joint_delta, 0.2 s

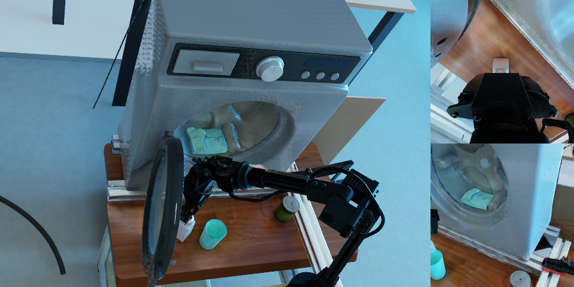R joints 40 10 27 2 52 -6, 222 190 99, 1 0 -100, 69 -72 0, 49. Camera -202 501 937, 54 -37 -76, -21 -93 30

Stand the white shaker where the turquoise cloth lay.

R504544520504447501501
